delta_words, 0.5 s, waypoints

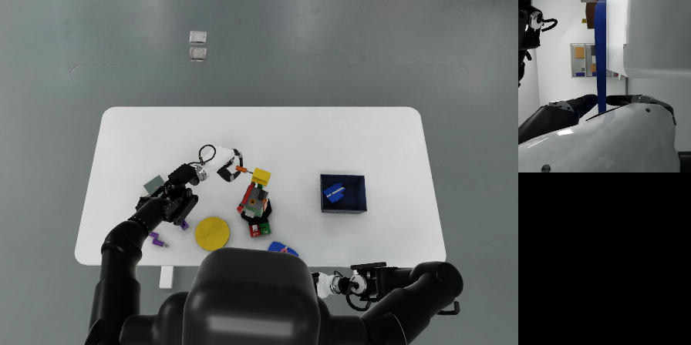R 51 1218 171, -95 0 31, 0 100 -1, 7, tips -20 120 199, -21 156 219, -32 110 174, -53 115 167, -72 125 156. L -79 1123 498, 73 68 -11, 30 -18 94, 13, tips 30 117 189, 33 168 199, 39 126 149, 60 131 142, 82 135 135. Camera 1221, -2 92 40, 100 2 0

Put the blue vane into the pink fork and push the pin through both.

R right 3 up 20 near 2 tipaway 0 close 7t500500500i500501500m500500500r500500500 L right 0 tipaway 0 close 13t500500500
